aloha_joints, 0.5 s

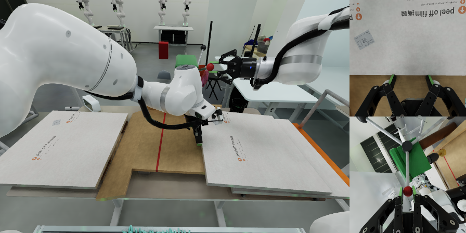R joints 6 -16 -1 -134 98 116 -5, 541 -158 361, 36 92 -14, -39 2 -92, 33. L joints -53 19 3 -108 -15 138 55, 408 -122 73, -1 -26 -97, -100 4 0, 82. Camera -72 8 576, 79 -3 -62, -1 -100 3
[-0.926, 0.336, 0.053, -1.891, -0.264, 2.408, 0.964, 1.00, 0.109, -0.271, -0.017, -2.336, 1.704, 2.022, -0.088, 0.40]

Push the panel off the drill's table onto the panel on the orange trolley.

[-0.926, 0.480, -0.013, -1.682, -0.202, 2.358, 0.852, 1.00, 0.109, -0.271, -0.017, -2.336, 1.704, 2.022, -0.088, 0.00]
